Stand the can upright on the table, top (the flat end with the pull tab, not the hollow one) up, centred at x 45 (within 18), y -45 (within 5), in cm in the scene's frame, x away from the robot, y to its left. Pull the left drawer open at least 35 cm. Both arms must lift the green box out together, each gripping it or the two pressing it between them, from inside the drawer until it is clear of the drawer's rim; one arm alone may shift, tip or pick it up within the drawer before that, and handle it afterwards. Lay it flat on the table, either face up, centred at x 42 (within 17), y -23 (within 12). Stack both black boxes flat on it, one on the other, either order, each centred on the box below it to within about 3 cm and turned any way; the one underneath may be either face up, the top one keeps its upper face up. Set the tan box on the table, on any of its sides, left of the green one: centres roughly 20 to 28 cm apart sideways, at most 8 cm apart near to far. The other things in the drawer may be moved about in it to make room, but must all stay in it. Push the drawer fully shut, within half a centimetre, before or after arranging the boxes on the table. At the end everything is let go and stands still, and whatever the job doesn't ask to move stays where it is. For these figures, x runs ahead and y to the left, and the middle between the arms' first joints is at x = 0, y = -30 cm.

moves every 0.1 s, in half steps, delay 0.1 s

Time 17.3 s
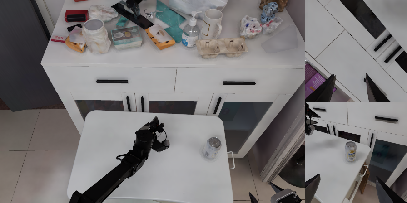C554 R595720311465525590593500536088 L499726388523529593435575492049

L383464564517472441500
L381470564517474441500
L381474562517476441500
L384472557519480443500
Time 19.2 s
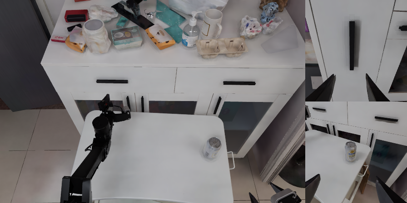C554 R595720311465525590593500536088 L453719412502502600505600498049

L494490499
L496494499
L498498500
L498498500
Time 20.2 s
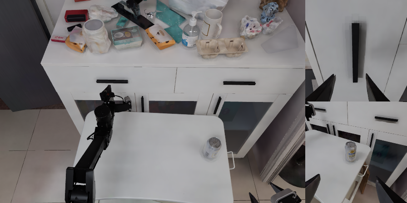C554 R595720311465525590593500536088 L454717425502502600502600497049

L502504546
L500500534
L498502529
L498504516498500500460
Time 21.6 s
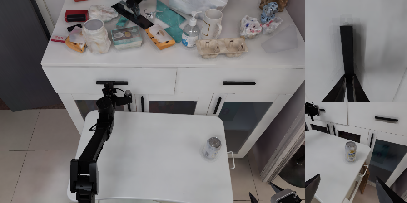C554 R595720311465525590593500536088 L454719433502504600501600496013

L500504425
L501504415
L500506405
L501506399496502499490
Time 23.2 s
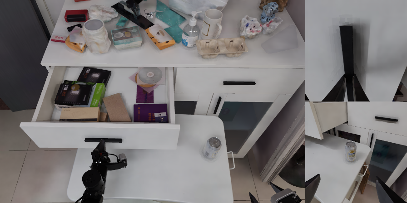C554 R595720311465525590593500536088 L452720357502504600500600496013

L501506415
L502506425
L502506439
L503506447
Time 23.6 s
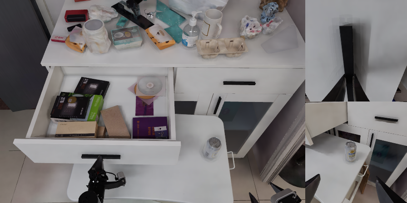C554 R595720311465525590593500536088 L451720340501504600500600496013

L503504463
L505504473
L504504487
L503504496
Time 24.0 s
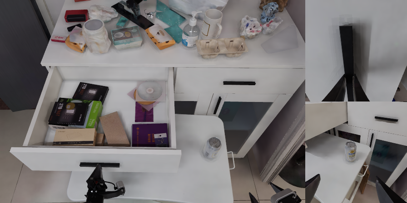C554 R595720311465525590593500536088 L451720333501504600500600496013

L504504499
L504504499
L504504499
L504504499
L504502499
L504504499
L504504499
L504502499
L504502499
L504504499
L504504499
L504502499500500498524
L502500500500498498524
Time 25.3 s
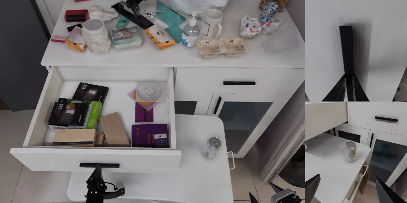C554 R595720311465525590593500536088 L451720333501504600500600496015

L498500498500498500518
L494500499
L497502476
L496504456
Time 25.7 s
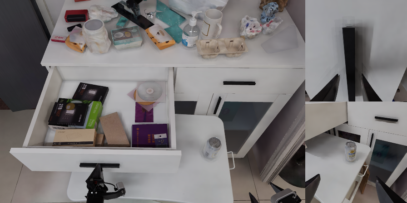C554 R595720311465525590593500536088 L452720332502503600501600497036

L488486457490496485500
L481466466482494470500
L482444482480492456500
L484442498475490451500
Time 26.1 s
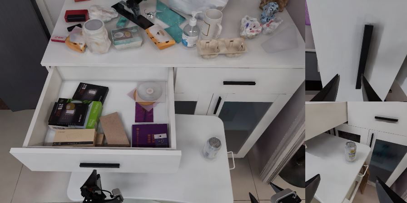C554 R595720311465525590593500536088 L450713325502507600515599493036

L485442510475488449500
L490440513477490447500
L492442515479488446500
L494442515479488446500
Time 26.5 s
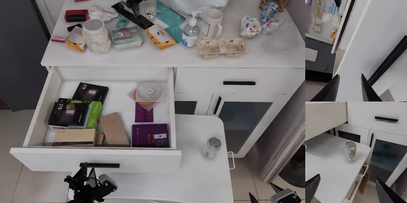C554 R595720311465525590593500536088 L447698326498519598547587484036

L492442515479486446500
L490442513479486446500
L490444513479484446500
L494446513481486446500
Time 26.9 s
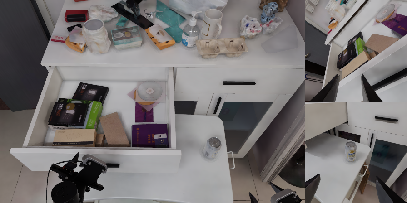C554 R595720311465525590593500536088 L444684329497530595575564483036

L492450515481484446464
L492450515481484446464
L492450515483482444479
L494452515485482444500
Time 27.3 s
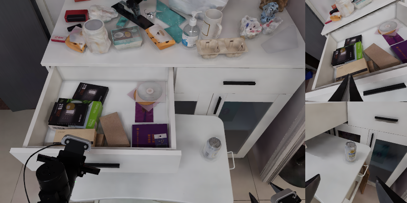C554 R595720311465525590593500536088 L442672332498538593592537487002

L494460513487484449500
L493466511490486453500
L499486504492492473500
L502506500492498489500
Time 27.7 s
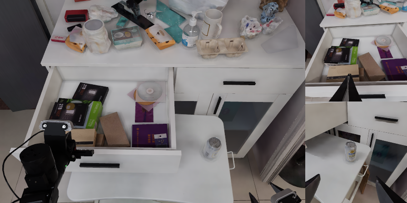C554 R595720311465525590593500536088 L440660336501542591600503498000

L502510498494500497500
L500508500
L500508500
L500508502
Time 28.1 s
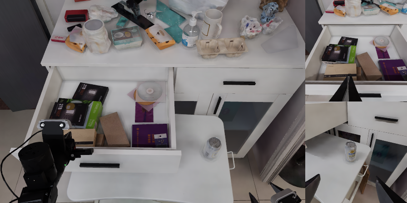C554 R595720311465525590593500536088 L441660335502544590600499498000

L500508502
L500506502
L500506502
L500508500
L500508500
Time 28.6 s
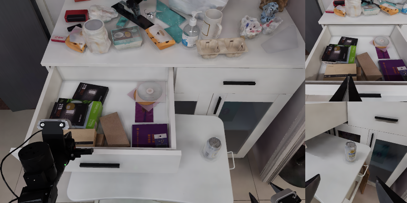C554 R595720311465525590593500536088 L441660336502544590600499499000

L500506500
L500506500
L500506502
L500508502
L500506502
L500506502
L500506500
L500506500
L500506500
L502526528492494501500
L502546558484488502500
L497564587480474505500
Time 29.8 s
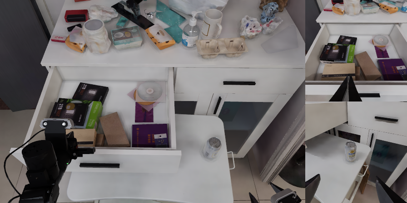C554 R595720311465525590593500536088 L442663338502546589600498499000

L497574601480466505500
L497574603485460506500
L499570603489458508500
L501572601493456509500
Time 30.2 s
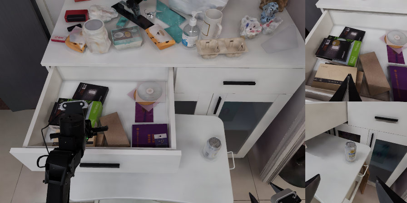C554 R595720311465525590593500536088 L443677357484558580598502518000

L501574599495456509500
L503574596499454510500
L504574594504454512500
L503570588508458515500
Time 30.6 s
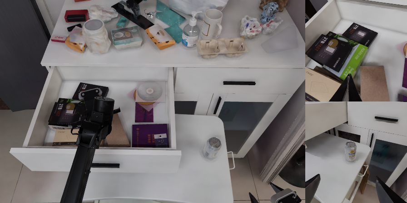C554 R595720311465525590593500536088 L446693377462560570590508542000

L501566583512460517500
L500548564514466514500
L499536551514474512500
L495512523509484509500
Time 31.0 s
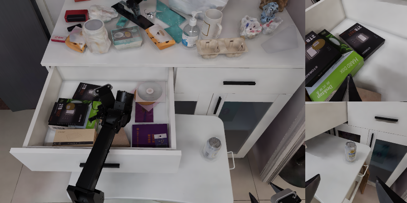C554 R595720311465525590593500536088 L448708393443553563579512561000

L493496505505490505500
L491488495503494504500
L491494493499496506500
L493500493497498506500
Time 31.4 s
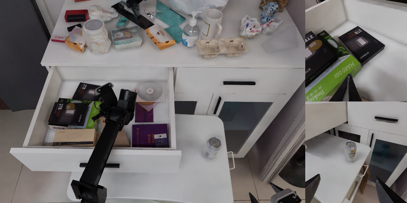C554 R595720311465525590593500536088 L448708395440550562576510565000

L493500493497498506500
L493498493497498506500
L493494495499498506500
L493496495499498506500
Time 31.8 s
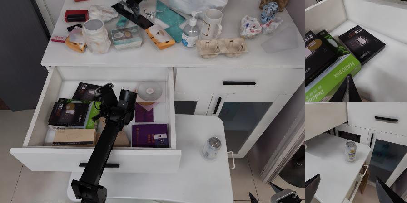C554 R595720311465525590593500536088 L448709395440550562576510565000

L493494493499498506500
L493494493499498506500
L493494493499498506500
L493492493499498506500
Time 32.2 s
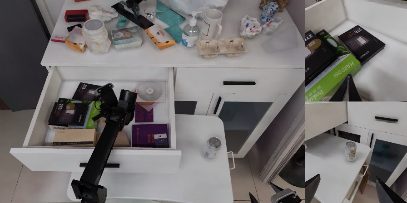C554 R595720311465525590593500536088 L448709396440550562576510565000

L493492493499498506500
L493492493499498506500
L489508489496494503500
L486524488494490501500
L484538488490486499500
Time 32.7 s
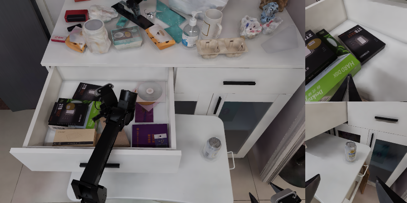C554 R595720311465525590593500536088 L448709396440550562575510565000

L487548492490486499500
L487548492490486499500
L489540491492488499500
L474520489494490503500
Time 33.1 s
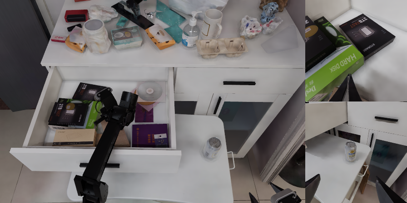C554 R595720311465525590593500536088 L447717395437555555571510570000

L462502489497492506500
L454492490497490510500
L450480488500490512500
L440478486497486521500
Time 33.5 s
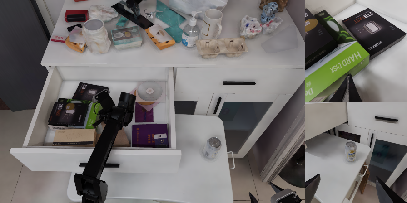C554 R595720311465525590593500536088 L444721394436557552568511572000

L423476484495482527500
L417474481492478533500
L419474480491476536500
L439480482492482529500
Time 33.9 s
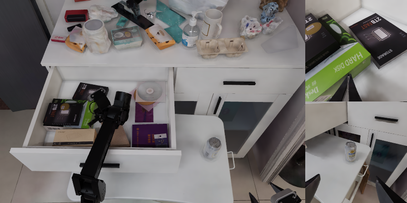C554 R595720311465525590593500536088 L438720395431554549565515574000

L453486480493486523500
L476484485494492515500
L498484488493500507500
L470474468480514499500
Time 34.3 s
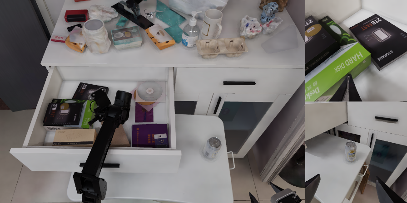C554 R595720311465525590593500536088 L438720395430553548564518574000

L441466449466528488500
L448472458473520491500
L458484471485504506500
L499506490491504505500
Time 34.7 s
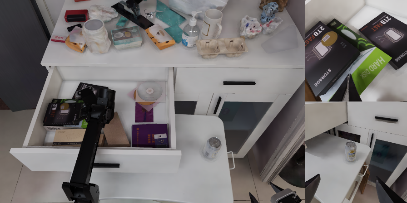C554 R595720311465525590593500536088 L430714390438562548572520566000

L505508493492504503500
L497502494494502503500
L495500493495502505500
L495500493
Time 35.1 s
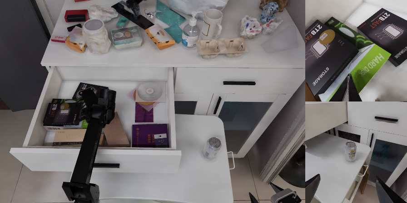C554 R595720311465525590593500536088 L430715389439563548574522564000

L495500493
L495496495
L495496495
L495494495
L495496493
L495496493
L495496493
L495496495
L495496493
L489498489498494502500
L482502484498488502500
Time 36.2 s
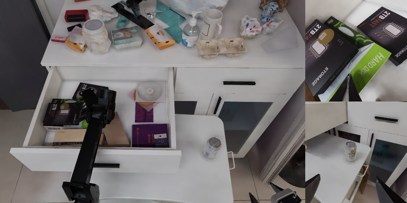C554 R595720311465525590593500536088 L430716389439564547574523564000

L465498482497486506500
L454494484498488512500
L446490485498490516500
L444486485498490516500
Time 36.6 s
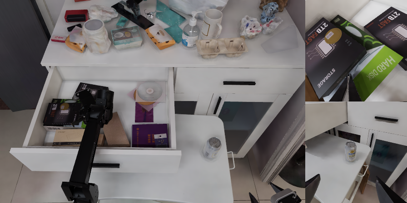C554 R595720311465525590593500536088 L427716388437563544570523567000

L450476484500488518500
L443468481503484522500
L443452479509484523500
L445434479515484524500
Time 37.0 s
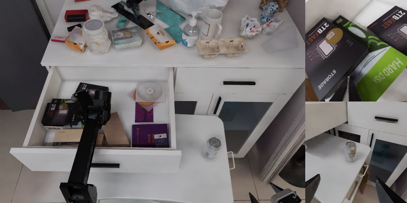C554 R595720311465525590593500536088 L425716388436562544570525567000

L443424477521484523500
L442426475521484523500
L440434476517486522500
L440444476514486518500
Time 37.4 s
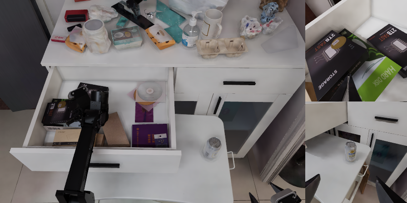C554 R595720311465525590593500536088 L424709388436556552571518568000

L442450475510488517500
L442456475508490515500
L440462476502494514500
L441468477498496512500
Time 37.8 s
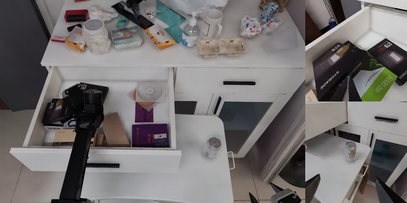C554 R595720311465525590593500536088 L421700388436548560573512568000

L441476479493498511500
L443484479491498509500
L443488481491500509500
L443494483491500509500
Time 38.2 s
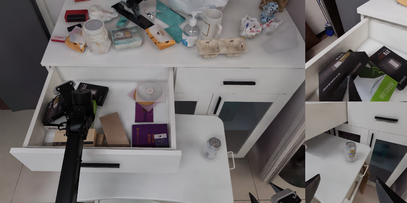C554 R595720311465525590593500536088 L417693387440545566577509563000

L443500483489502508500
L446506485489504506500
L448512487488508504500
L450516488488512502500
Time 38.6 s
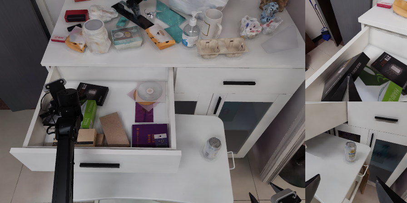C554 R595720311465525590593500536088 L410687387445541573582507557000

L452522490488514500500
L455528494488516498500
L459530495489520495500
L461530497491522493500
